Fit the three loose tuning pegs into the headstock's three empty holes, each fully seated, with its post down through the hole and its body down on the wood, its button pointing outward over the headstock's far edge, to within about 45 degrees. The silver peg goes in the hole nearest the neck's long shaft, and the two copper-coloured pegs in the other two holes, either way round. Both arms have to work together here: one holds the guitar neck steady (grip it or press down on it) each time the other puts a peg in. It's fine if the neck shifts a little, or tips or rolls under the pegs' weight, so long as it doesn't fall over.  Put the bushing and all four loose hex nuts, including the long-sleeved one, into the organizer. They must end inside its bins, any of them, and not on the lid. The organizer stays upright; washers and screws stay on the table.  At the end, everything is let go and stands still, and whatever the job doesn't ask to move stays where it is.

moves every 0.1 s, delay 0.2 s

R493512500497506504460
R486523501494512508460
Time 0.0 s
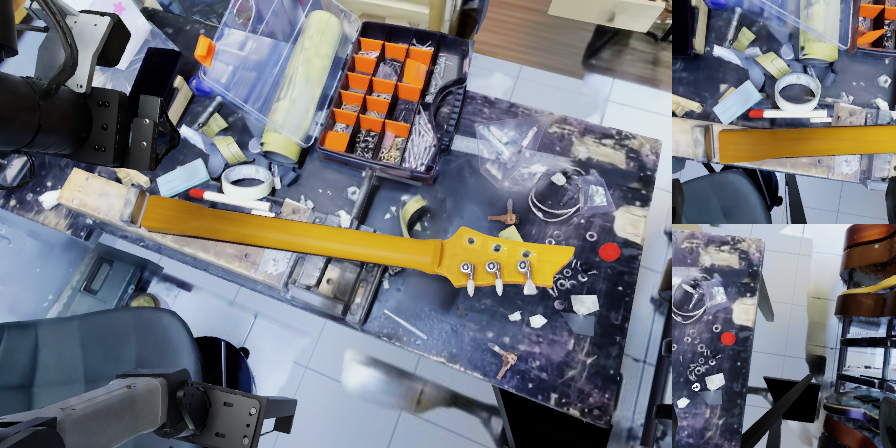C569 R603603280510588546598500478098 L431605316508590542598501478098

R480533501491517511460
R481534501491521511465
R483534501492524511475
R484534502492525511492
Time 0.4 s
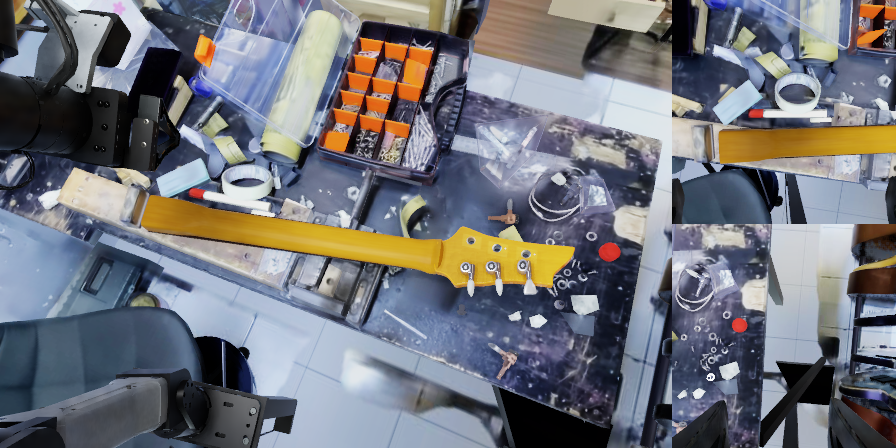C569 R598609280507592540596505473049 L431605316508590542598501478098

R484535503492525511500
R484535504491525511500
R483536504491525511500
R482536503491525511500
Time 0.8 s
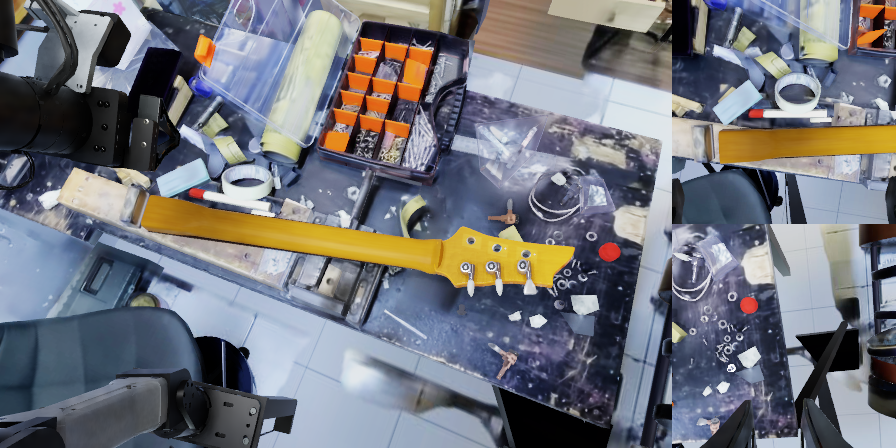C569 R590622279502596527587512451024 L431605316508590542598501478098

R481535503491525512500
R480535503491525512500
R479535503491525513500
R477536503491524513500
